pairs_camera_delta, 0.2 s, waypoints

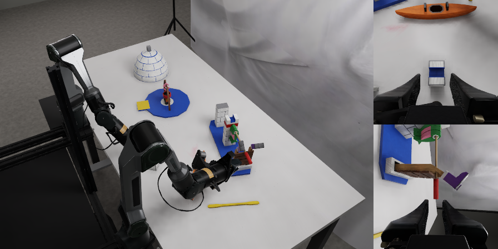R 162 133 1126, 74 -21 63, 31 -73 -61, 23. L -154 118 1265, 62 68 40, -27 66 -70, 49. Camera 1009, 0 -73 -69

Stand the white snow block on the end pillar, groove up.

R: position x=-1 y=+0 z=+0 rotation rx=-0.5 ry=-0.1 rz=-0.3 grip=+2 | L: position x=+12 y=+19 z=+14 rotation rx=+0.0 ry=-0.3 rz=-0.1 grip=+1
